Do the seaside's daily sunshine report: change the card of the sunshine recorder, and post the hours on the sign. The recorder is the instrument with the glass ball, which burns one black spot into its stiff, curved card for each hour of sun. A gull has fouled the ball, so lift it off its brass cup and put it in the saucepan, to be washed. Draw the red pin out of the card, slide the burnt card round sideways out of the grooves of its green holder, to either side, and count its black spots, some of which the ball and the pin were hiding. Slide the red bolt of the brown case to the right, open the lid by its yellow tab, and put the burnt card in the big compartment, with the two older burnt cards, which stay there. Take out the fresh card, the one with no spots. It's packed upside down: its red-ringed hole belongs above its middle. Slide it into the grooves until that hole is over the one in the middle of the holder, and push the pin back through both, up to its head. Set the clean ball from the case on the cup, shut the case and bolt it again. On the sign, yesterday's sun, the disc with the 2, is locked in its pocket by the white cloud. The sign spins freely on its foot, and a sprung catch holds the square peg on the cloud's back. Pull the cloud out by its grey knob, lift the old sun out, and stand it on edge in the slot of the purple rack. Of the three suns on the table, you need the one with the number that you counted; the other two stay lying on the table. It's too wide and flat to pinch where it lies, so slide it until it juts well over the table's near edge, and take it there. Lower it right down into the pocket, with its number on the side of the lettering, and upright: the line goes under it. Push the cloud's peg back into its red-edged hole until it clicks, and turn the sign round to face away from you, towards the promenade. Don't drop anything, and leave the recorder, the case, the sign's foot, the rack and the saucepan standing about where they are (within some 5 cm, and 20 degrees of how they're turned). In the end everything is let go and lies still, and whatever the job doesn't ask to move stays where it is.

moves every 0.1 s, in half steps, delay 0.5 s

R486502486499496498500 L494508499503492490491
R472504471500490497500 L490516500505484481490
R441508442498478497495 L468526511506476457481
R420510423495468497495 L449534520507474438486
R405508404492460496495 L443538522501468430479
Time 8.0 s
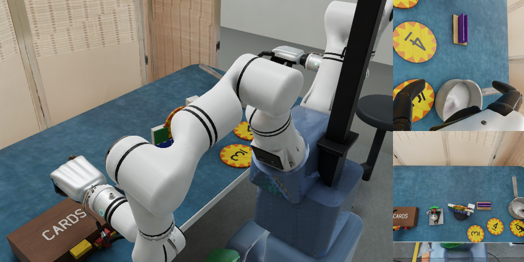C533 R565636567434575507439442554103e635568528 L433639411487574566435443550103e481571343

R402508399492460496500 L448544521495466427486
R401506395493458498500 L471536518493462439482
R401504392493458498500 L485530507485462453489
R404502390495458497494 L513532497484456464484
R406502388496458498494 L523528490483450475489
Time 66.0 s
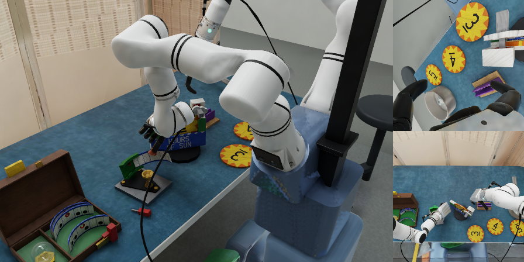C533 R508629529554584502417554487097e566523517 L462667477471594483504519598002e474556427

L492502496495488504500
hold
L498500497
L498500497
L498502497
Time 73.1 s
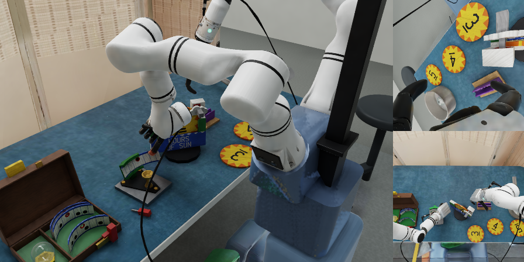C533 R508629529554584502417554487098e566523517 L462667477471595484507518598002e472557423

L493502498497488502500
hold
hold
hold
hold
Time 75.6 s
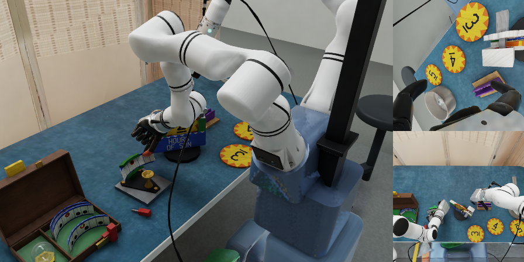C533 R508629529554584502417554487098e566523517 L457668476473591470480525595002e481557435

hold
hold
hold
hold
L502500499500500500524
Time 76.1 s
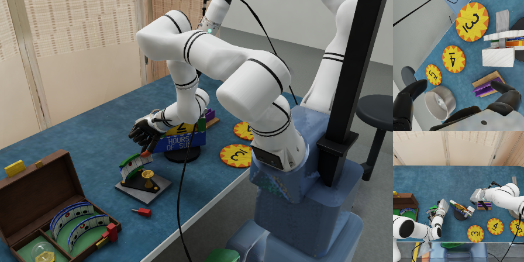C533 R508629529554584502417554487098e566523517 L456669476474590465471527592002e484557438

L503500498502500499524
L500482503502500499516
L493464508500500500505
L490446513504504502500
L490442510507508502500
L489452483517518502507
L487464462527526502507
L493486427528528506507
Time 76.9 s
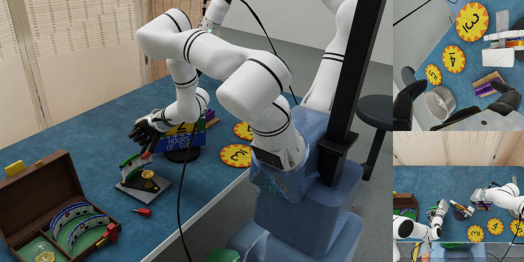C533 R508629529554584502417554487098e566523517 L456667475474590464471528592018e483555436

L498494420529528510505
L512510409525528516506
L518516404523528520505
L533530400522528524506
L534534401521528529505
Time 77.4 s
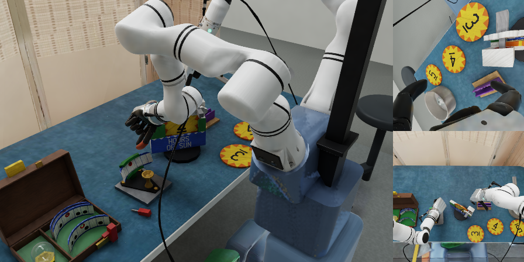C533 R508629529554584502417554487098e566523517 L454656472468593482485514598023e475551425

L547548401515530532500
L552554402512530537500
L552564420507526535500
L546568435503524533500
L524554466503516523500
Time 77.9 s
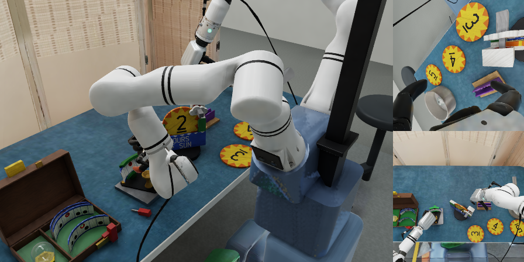C533 R508629529554584502417554487098e566523517 L457659450449585513512493599028e465576402

L507542487502508512500
L500520500502504506500
L502508499e506504485
Le500498490
L498498497
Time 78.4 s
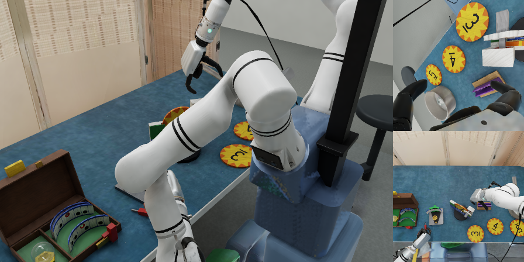C533 R508629529554584502417554487098e566523517 L467673431431565532538494592028e476603382

L498498497
hold
hold
hold
hold
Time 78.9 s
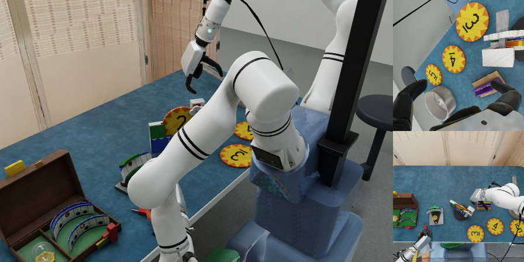C533 R508629529554584502417554487098e566523517 L468677430430562535541495591028e480607378

hold
L494508505
L486518508
L483526511
L482530512
L486526511
L489524509
L495514504
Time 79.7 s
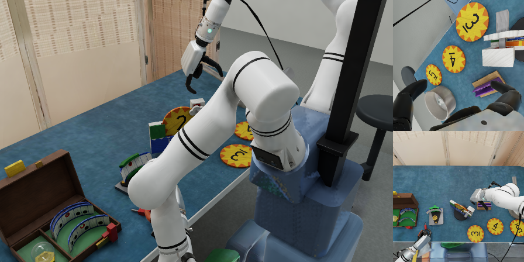C533 R508629529554584502417554487098e566523517 L467678430430562535541494591028e481608378

L498506501
L500500500500500500469
L500500500500500500469
L500502500500500500492
L500502500499500498491
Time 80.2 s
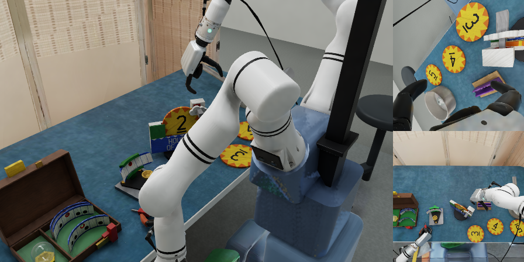C533 R508629529554584502417554487098e566523517 L463684432430562535541495591028e485611378

L503500500499500498491
hold
hold
hold
hold
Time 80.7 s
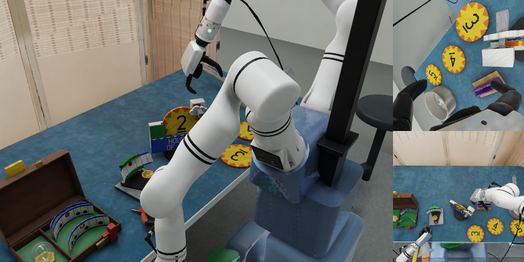C533 R508629529554584502417554487098e566523517 L463684432430562535541495591014e485611378

L500482500
L499462498
L490438523500506497491
L485428545502512496491
L483422588501520494491
L489426614498526491491
L495446612493522491491
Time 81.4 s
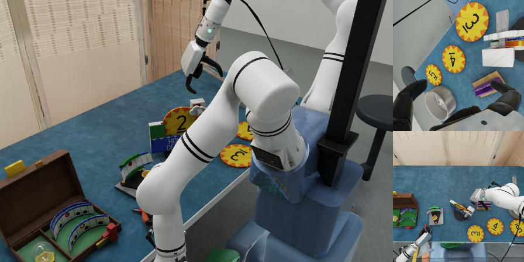C533 R508629529554584502417554487098e566523517 L464682432430563534541495591014e482608380

L501470591489516493491
L491494559492508496491
L475506536
L478508515
L493500508
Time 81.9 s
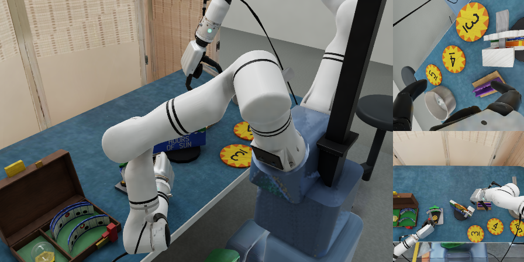C533 R508629529554584502417554487098e566523517 L461666450440568543553493584014e469592394

hold
hold
hold
hold
L500500503
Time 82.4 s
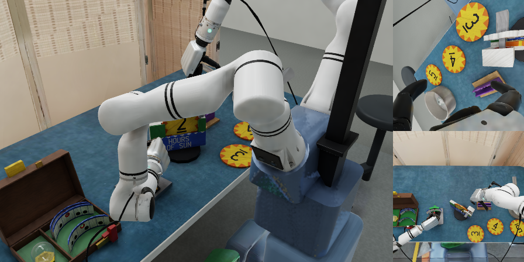C533 R508629529554584502417554487098e566523517 L458665461444571543557496582014e467585403

L495502507
L492504506
L489504506
L489504506
L489504506
L491504505
L494504502
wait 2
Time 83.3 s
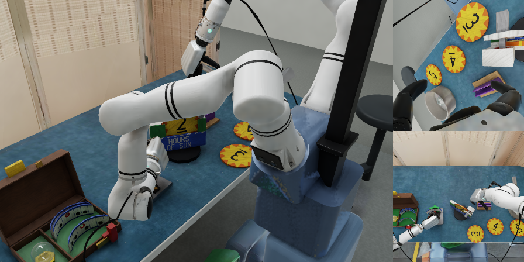C533 R508629529554584502417554487098e566523517 L457666463444571543557496582014e467585404

hold
L491502505
L483506511
L482508512
L485506510
